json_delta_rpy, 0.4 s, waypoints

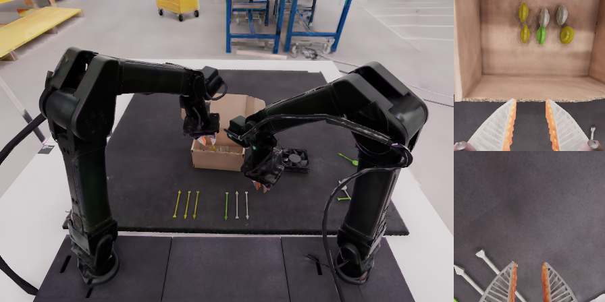R 224 -104 56, 3 -11 -99, -56 -82 7, 19. L 350 59 124, 20 -17 -96, -7 -99 16, 21. Camera -220 2 629, 72 0 -69, 0 -100 0

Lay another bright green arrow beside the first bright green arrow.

{"right": {"position": {"x": 0.5, "y": -66.6, "z": 6.0}, "rotation": {"roll": 3.9, "pitch": -0.4, "yaw": -13.4}}, "left": {"position": {"x": -32.1, "y": -16.0, "z": 20.8}, "rotation": {"roll": -13.7, "pitch": -0.2, "yaw": 0.5}, "grip": 0.24}}
